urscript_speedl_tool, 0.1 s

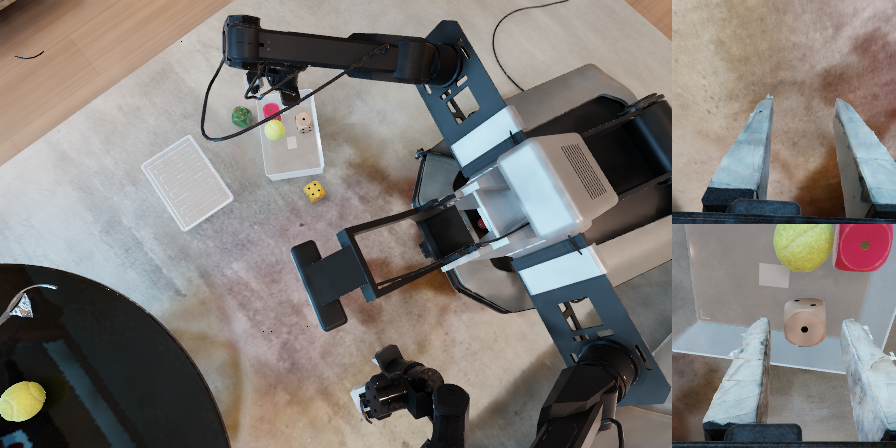R -143 992 541, -23 96 -16, -25 10 96, 40. L 99 892 -141, -30 95 -5, -43 -9 90, 39. Camera 1159, 0 98 20, 100 0 0

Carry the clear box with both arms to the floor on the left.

speedl(in_tool([-0.045, 0.095, 0.037, -0.05, -0.05, 0.13]), a=5) # right
rq_move(158) # right
speedl(in_tool([0.003, 0.058, 0.047, -0.01, -0.03, 0.01]), a=5) # left
rq_move(157) # left
